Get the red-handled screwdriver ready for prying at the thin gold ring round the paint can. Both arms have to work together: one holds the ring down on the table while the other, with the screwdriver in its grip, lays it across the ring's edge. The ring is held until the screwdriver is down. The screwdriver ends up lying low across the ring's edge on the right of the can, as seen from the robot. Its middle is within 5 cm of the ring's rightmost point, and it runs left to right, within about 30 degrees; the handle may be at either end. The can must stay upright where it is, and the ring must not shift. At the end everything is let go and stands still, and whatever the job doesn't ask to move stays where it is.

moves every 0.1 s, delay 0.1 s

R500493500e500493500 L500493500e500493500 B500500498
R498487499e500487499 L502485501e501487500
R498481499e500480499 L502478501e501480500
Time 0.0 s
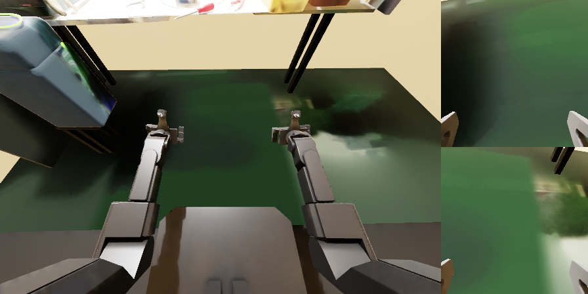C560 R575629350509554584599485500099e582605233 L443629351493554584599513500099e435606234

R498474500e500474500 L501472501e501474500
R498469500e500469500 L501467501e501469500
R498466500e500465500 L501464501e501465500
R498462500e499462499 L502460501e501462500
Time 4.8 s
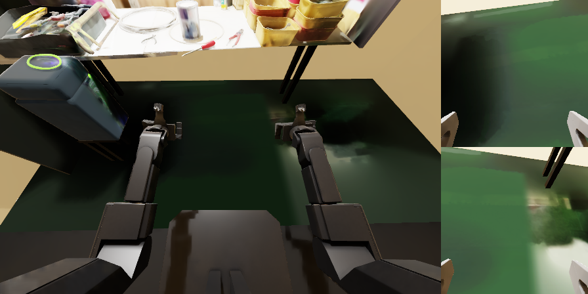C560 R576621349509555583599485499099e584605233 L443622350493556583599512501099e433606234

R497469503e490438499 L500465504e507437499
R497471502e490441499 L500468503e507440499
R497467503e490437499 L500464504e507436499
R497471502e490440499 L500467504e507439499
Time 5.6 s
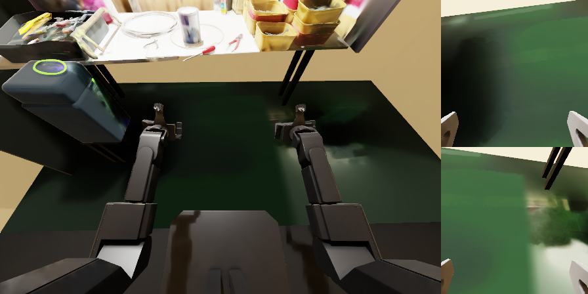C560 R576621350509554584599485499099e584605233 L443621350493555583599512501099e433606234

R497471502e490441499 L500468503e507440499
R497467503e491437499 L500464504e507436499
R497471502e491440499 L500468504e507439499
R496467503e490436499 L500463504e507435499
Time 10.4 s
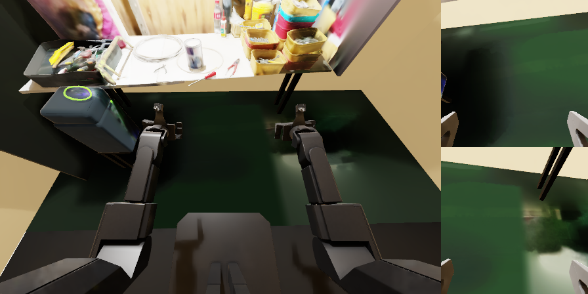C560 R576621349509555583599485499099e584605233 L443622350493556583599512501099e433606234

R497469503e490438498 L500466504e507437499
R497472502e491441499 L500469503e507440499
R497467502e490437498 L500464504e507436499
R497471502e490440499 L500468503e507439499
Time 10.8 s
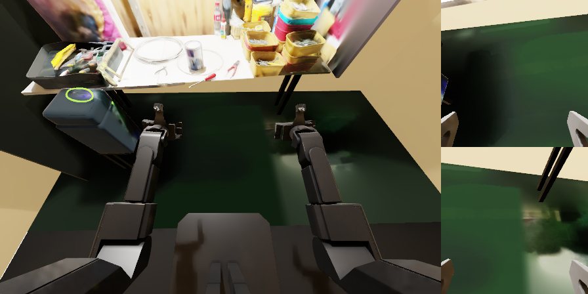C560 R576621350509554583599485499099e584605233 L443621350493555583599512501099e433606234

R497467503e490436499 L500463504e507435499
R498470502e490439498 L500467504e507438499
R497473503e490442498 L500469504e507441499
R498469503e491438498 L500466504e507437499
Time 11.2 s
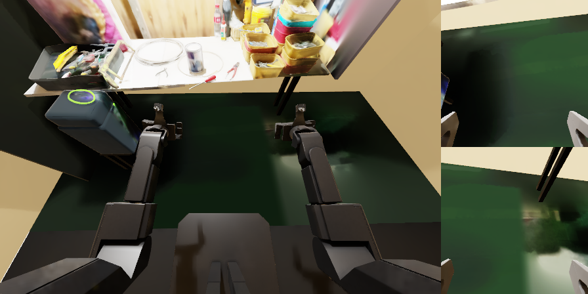C560 R576621350509554584599485499099e584605233 L443621350493555583599512501099e433606234

R498472502e491441498 L500469503e507440499
R497473502e490443498 L500470504e507442499
R497477502e491446498 L500474503e507445499
R497479502e491449499 L500477503e507448499
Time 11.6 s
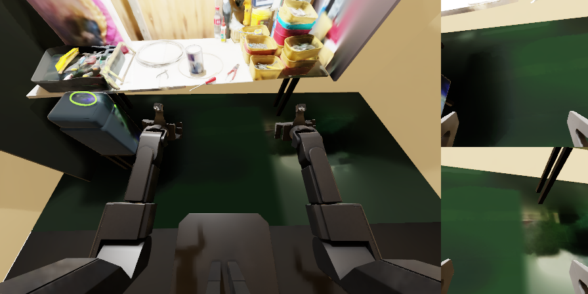C560 R576620350509553584599485499099e584605233 L443621350493554584599512501099e433606234

R498483501e491452499 L500479502e507451499
R498483501e492455499 L500479502e507454499
R499484500e492458498 L500480502e507457499
R498484500e492461499 L500481502e507460499
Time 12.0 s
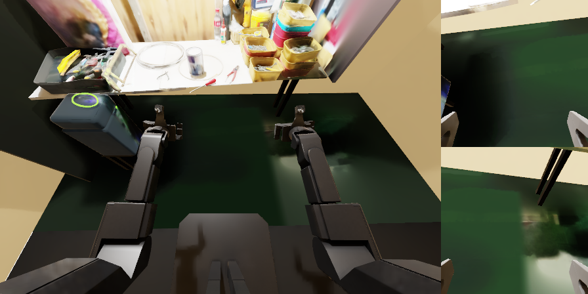C560 R576623350509553584599484500099e584605233 L443624351493554584599512500099e433606234

R498484500e493464499 L500481501e506463499
R499483500e494466499 L502481501e506466499
R501483499e496469499 L502482500e506469499
R500483500e496472499 L502483500e506472499
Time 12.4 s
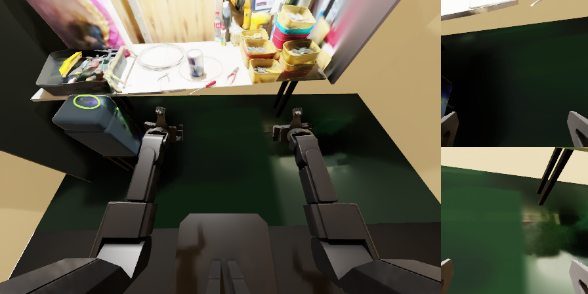C560 R575626350508553584599485500099e583605233 L443626351493554584599513499099e433606234

R501484499e497474499 L501483500e504475499
R501484499e498477499 L499483500e502477499
R501483499e499480499 L500484499e501480499
R500484500e499483500 L500485500e501483499
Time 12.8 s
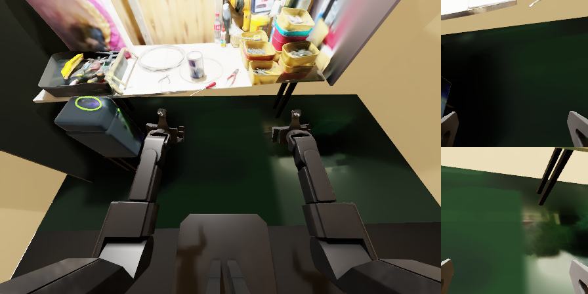C560 R575628351509554584599485500099e583605233 L443628351493554584599513500099e434606234

R499488500e499486500 L500488500e501486499
R499490500e499489500 L500491500e501489499
R499494500 L500494500
R499496501 L500496500
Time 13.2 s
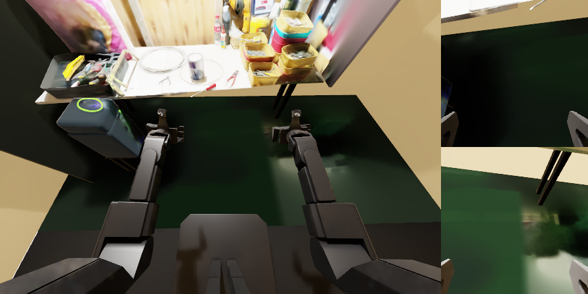C560 R575628350509554584599485500099e583605233 L443628351493555583599513500099e434606234

R499498501 L500497500
R499498501 L500497500
R499498500 L500497500
R499498500 L500497501
R499498500 L500497500
L500498500
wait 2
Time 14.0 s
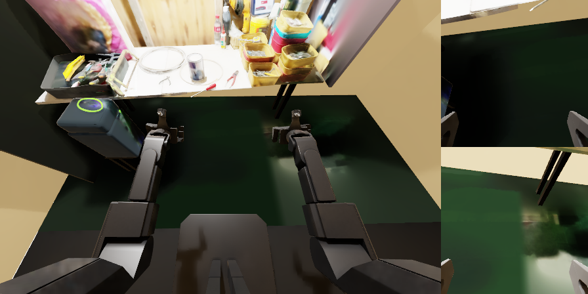C560 R575628350509554584599485500099e583605233 L443628351493554584599513500099e434606234

hold
R497496496496496495500 L501498498497499497500
R494493492493492490500 L502496497494498495500
R490487491493488487500 L504491498494497493500
R494486490493488487500 L505488501494497493500
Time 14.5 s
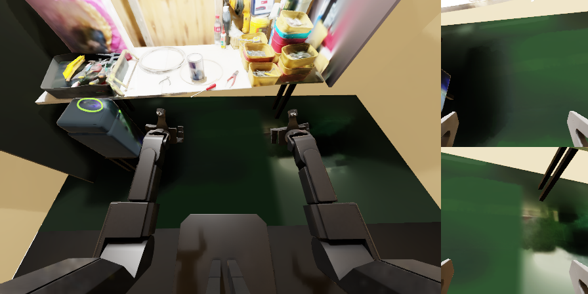C560 R572627347507562578596474513099e587604234 L443629348494563577600507502099e436606235

R494487491493488487500 L505486503495497493500
R492487492493488488500 L504486503495497493500
R491486493494487488500 L504488501495497493500
R492482495495487489500 L504488501495496494500
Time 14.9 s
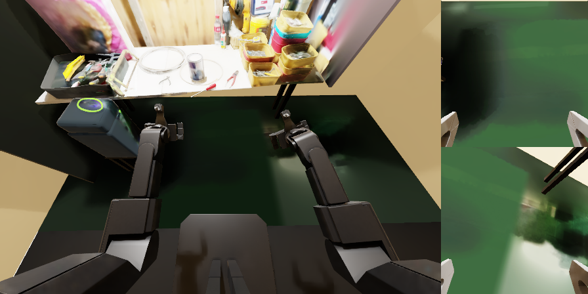C560 R569626342505571571588463530099e593601235 L444626348495570571600501506099e438606237

R493480496495487489500 L505488501494496494500
R493481496495487490500 L506487502495497493500
R491483496495486490500 L504487502495497493500
R492483495495486490500 L503488501494496494500
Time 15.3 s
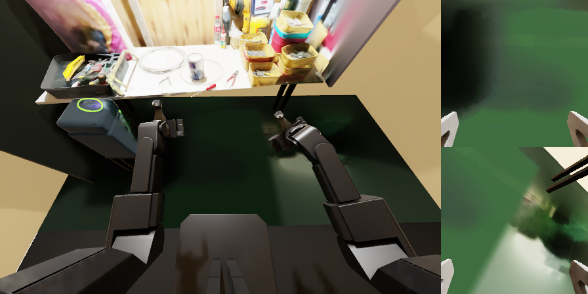C560 R567623338504577563574455550099e600597238 L445624346497578562599494512099e441607240

R495486499498491495500 L504490503498498496500
R496487500498492496500 L505490504499498497500
R495490497496491495500 L503493501496498496500
R496486499498491494500 L503491503497498497500
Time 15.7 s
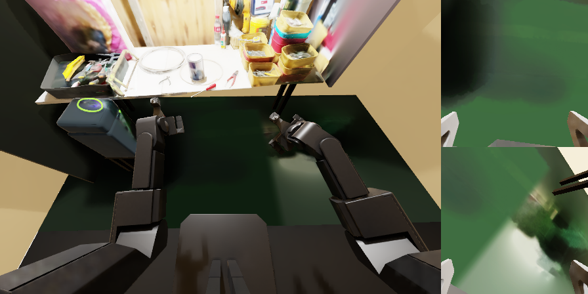C560 R564621336502581558564454562099e603595242 L446623345499582557598490517099e442606242

R498489501499494496500 L501492504
R497490500499494497500 L502494502499499498500
R496491498498493497500 L502494500497498497500
R497489498498492495500 L502492502497498497500e496496509
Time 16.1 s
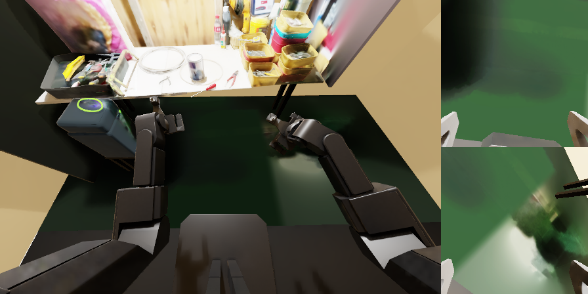C560 R563619334501584554554454570099e606592245 L446622345500585553597487521099e444606245

R497489499498492495500 L502491503498498498500e495496510
R498490501499495498500 L501493503
R500493502 L501494503
R501494502 L500495503
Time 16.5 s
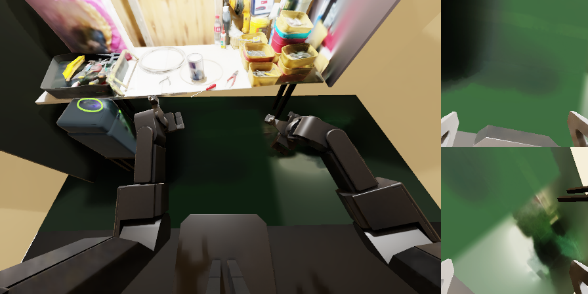C560 R562618333500585552550455574099e607591246 L447621345500586551596486523099e444606246

R501494503 L500495503
R501494503 L500495503
R501494502 L500495503
R501496501 L499495503
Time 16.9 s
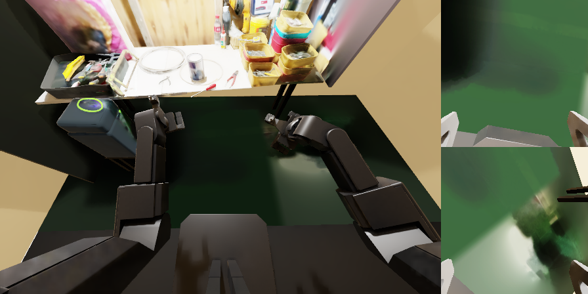C560 R562617334500585552550455574099e608590247 L447621345501586552596486523099e444606246

R500497501 L497497501
R499498501 L497498500
hold
hold
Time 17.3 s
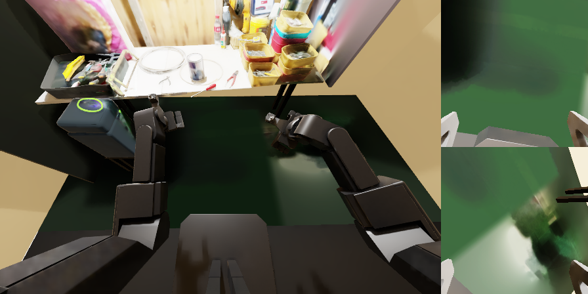C560 R562616334500585553549454574099e608590248 L447620346500585552597486522099e443606247

B505501500
B510502500
B515503500
B518504500
B520505500
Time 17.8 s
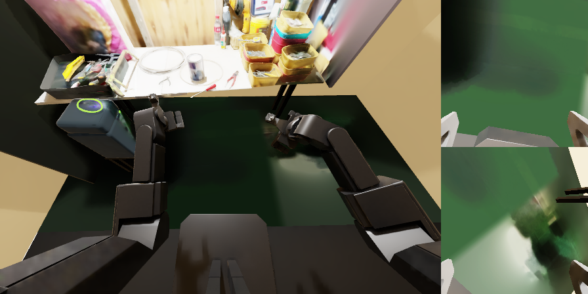C560 R562616334500585553549454574099e608590247 L447620346500585552597486522099e443605247

B520505500
B520505500
B520505500
B520505500
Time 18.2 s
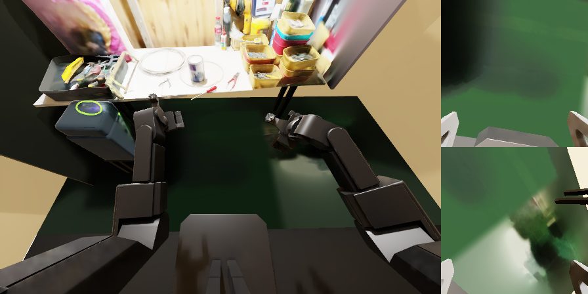C560 R562616334500585553549454574099e608590247 L447620346500585552597486522099e443605247

B520505500
B520505500
B520505500
B520505500
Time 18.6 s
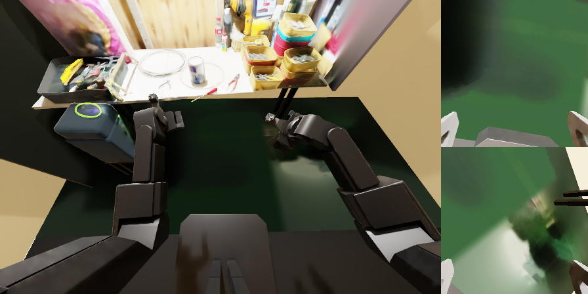C560 R562616334500585553549454574099e608590247 L447620346500585552597486522099e443605247

B520505500
B520505500
B520505500
B520505500
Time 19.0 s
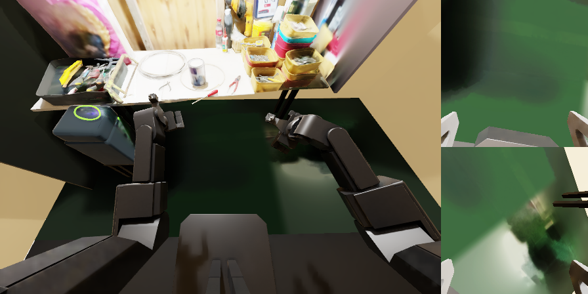C560 R562616334500585553549454574099e608590247 L447620346500585552597486522099e443605247

B519506500
B519506500
B519505500
B520505500
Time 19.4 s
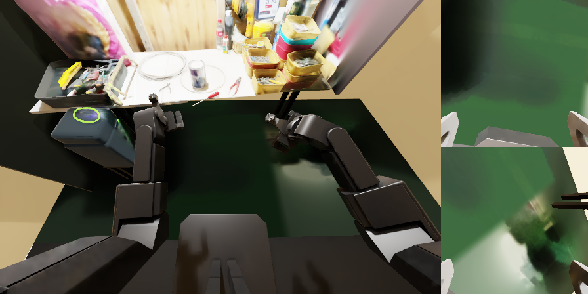C560 R562616334500585553549454574099e608590247 L447620346500585552597486522099e443605247

B520505500
B520505500
B520505500
B520505500
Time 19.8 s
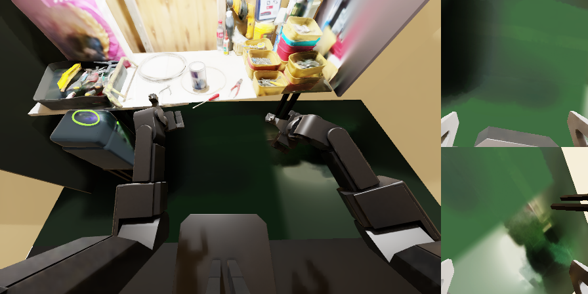C560 R562616334500585553549454574099e608590247 L447620346500585552597486522099e443605247

B520505500
B520505500
B520505500
B520505500
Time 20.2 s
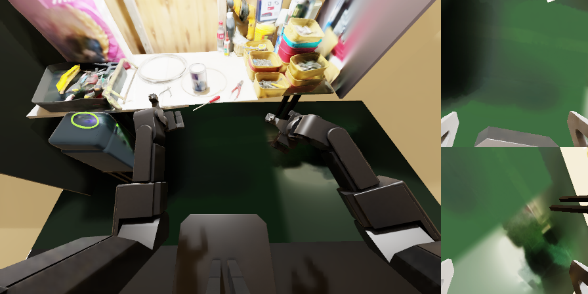C560 R562616334500585553549454574099e608590247 L447620346500585552597486522099e443605247

B520505500
B519505500
B519506500
B519506500
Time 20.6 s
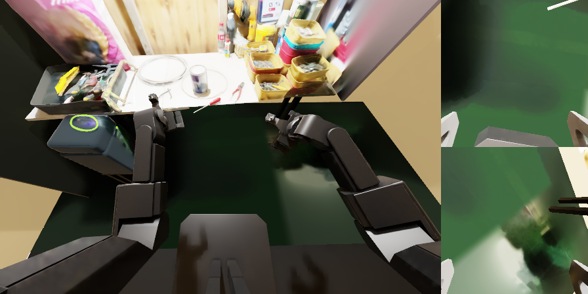C560 R562616334500585553549454574099e608590247 L447620346500585552597486522099e443605247

B520505500
B520505500
B520505500
B520505500
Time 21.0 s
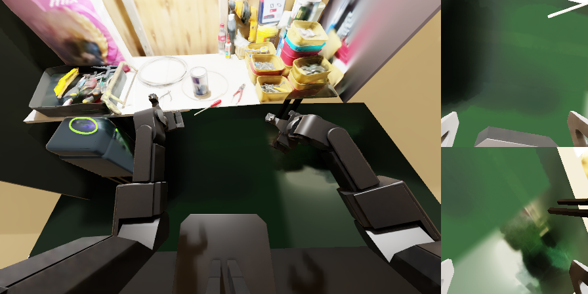C560 R562616334500585553549454574099e608590247 L447620346500585552597486522099e443605247

B520505500
B520505500
B520505500
B520505500
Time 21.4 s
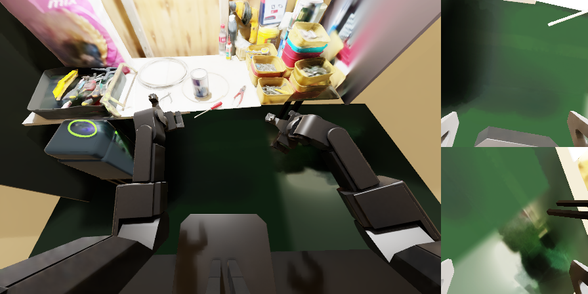C560 R562616334500585553549454574099e608590247 L447620346500585552597486522099e443605247

B520505500
B520505500
B520505500
B520505500
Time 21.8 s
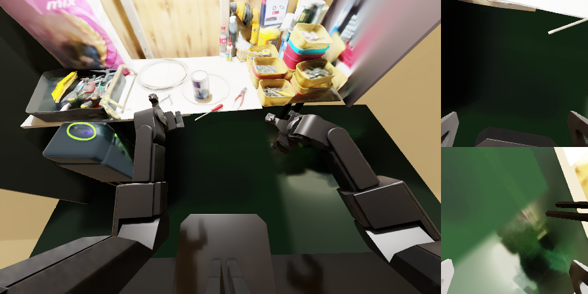C560 R562616334500585553549454574099e608590247 L447620346500585552597486522099e443605247

B519505500
B519506500
B519506500
B520506500
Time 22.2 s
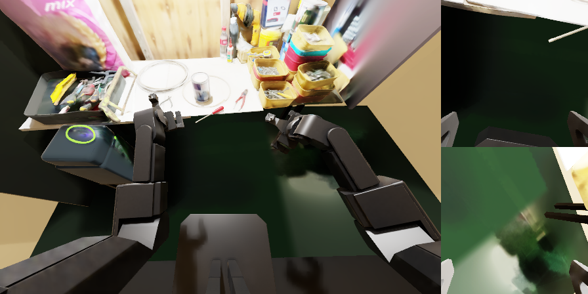C560 R562616334500585553549454574099e608590247 L447620346500585552597486522099e443605247

B520505500
B520505500
B520505500
B520505500
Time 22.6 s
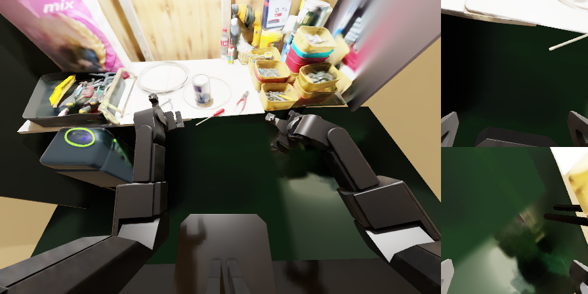C560 R562616334500585553549454574099e608590247 L447620346500585552597486522099e443605247

B520505500
B520505500
B520505500
B520505499
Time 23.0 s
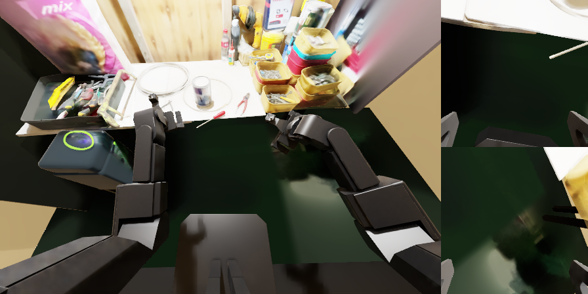C560 R562616334500585553549454574099e608590247 L447620346500585552597486522099e443605247

B520505500
B520505500
B520505500
B520505500
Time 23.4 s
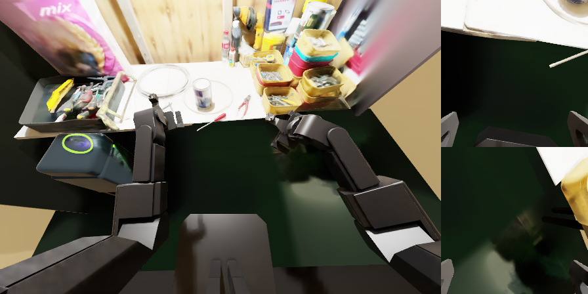C560 R562616334500585553549454574099e608590247 L447620346500585552597486522099e443605247

B519505500
B519505500
B519505500
B520505500
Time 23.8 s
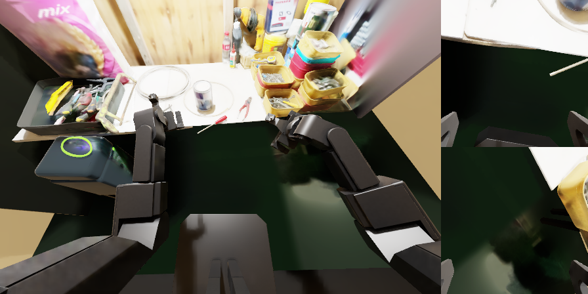C560 R562616334500585553549454574099e608590247 L447620346500585552597486522099e443605247

B520505500
B520506500
B520506500
B520506500
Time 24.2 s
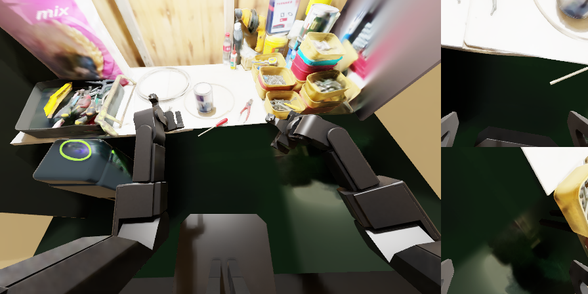C560 R562616334500585553549454574099e608590247 L447620346500585552597486522099e443605247

B520505500
B520505500
B520505500
B520505500
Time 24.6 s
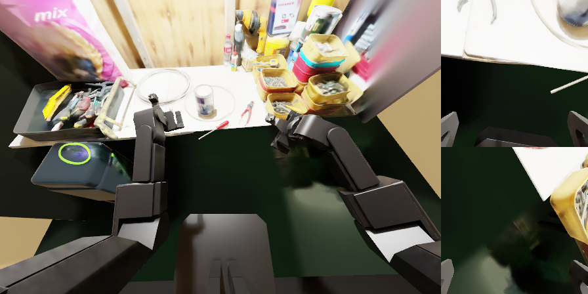C560 R562616334500585553549454574099e608590247 L447620346500585552597486522099e443605247

B520505500
B520505500
B520505500
B519505500
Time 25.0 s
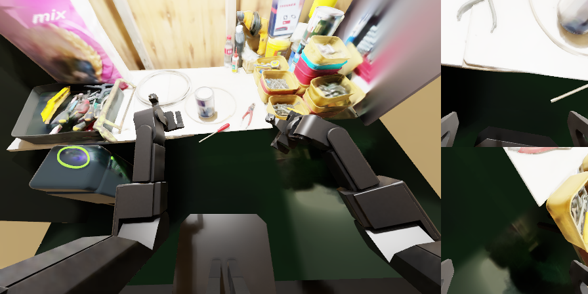C560 R562616334500585553549454574099e608590247 L447620346500585552597486522099e443605247

B519505500
B519505500
B520505500
B520505500
